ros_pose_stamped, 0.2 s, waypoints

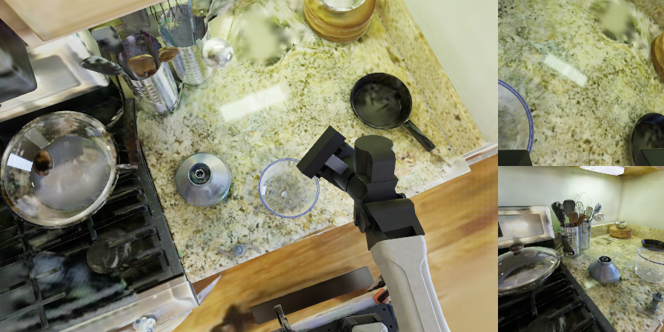R 369 -73 153, 70 5 -71, 45 -80 39, 26. Camera 246 165 903, 22 -7 -97, -33 -94 0
pose: {position: {x: 0.3688, y: -0.0733, z: 0.1533}, orientation: {x: 0.875, y: 0.300, z: 0.368, w: 0.099}}
gripper: {position: 0.0260}

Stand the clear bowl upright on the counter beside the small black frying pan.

pose: {position: {x: 0.3251, y: -0.0229, z: 0.1608}, orientation: {x: 0.882, y: 0.301, z: 0.355, w: 0.075}}
gripper: {position: 0.0261}
